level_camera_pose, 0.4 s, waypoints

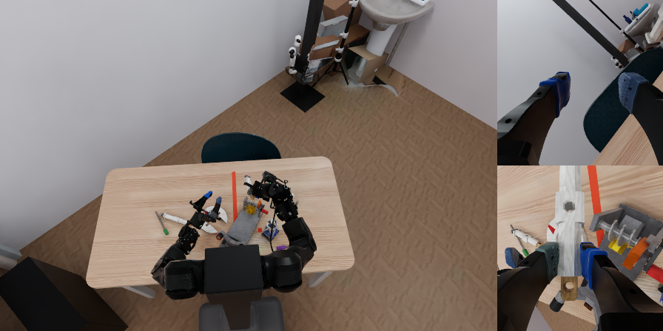R 3 1144 535, -56 79 26, 79 60 -13, 19. L -154 1139 516, 52 -27 81, 64 76 -15, 45. Camera 1334, -1 86 51, 100 1 0
R501786384444579526579560487019 L461785379552473581564576485045

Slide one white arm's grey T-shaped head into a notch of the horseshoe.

R485782385430570515569571489000 L464786384550473582561578489045
